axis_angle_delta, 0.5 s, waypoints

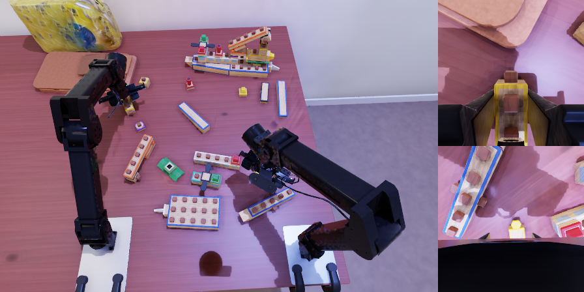R 208 -166 73, 10 -2 -99, 51 86 4, 61. L 514 343 20, 23 11 -97, 44 -90 0, 31. Camera -110 -43 851, 47 2 -88, 4 -100 0

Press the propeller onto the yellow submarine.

right position: 1.9 0.2 -0.6; rotation: -0.58 -0.65 0.49 9.1; gripper: 6.1
left position: 0.0 0.0 0.0; gripper: 0.0
